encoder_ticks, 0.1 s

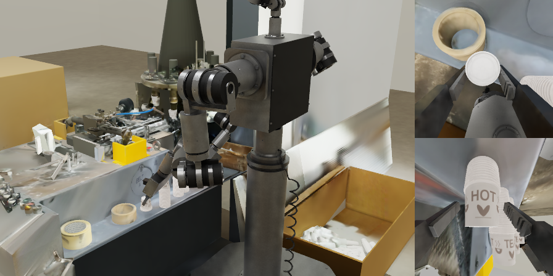R joints -37 103 87 28 -76 -28 -147, 427 -63 61, 36 61 -71, -86 50 0, 60. L joints -86 -94 145 -86 34 79 -75, 396 276 75, 48 14 -87, 28 -96 -1, 37. Camera -758 1444 939, 55 -76 -34, -81 -59 0
1623,3218,3038,2371,1181,1729,381,60,1068,977,3700,1071,2439,2941,1194,37

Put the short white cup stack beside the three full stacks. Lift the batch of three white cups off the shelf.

1633,3216,3038,2393,1203,1723,357,60,1068,977,3700,1071,2439,2941,1194,35
